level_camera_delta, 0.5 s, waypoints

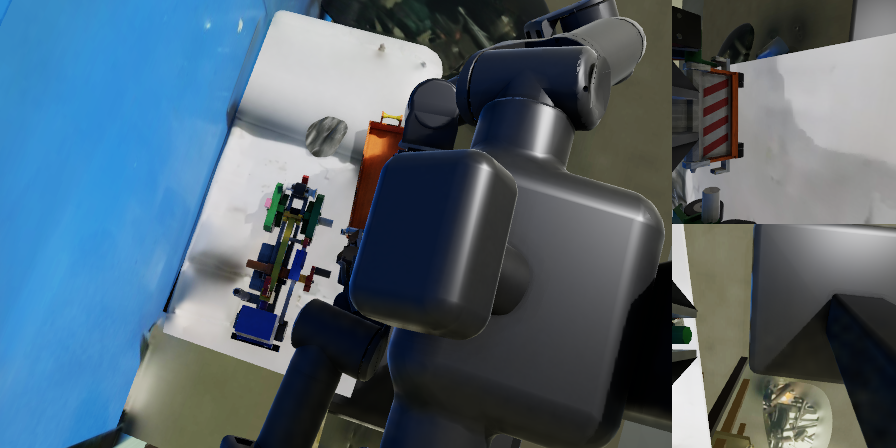R 126 1094 186, -6 93 -37, -18 -38 -91, 24. L 59 1082 181, 13 76 63, -98 0 20, 26. Camera 1150, 0 98 19, 100 0 0

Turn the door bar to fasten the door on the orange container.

R500499499500500500476 L500500500500500500474
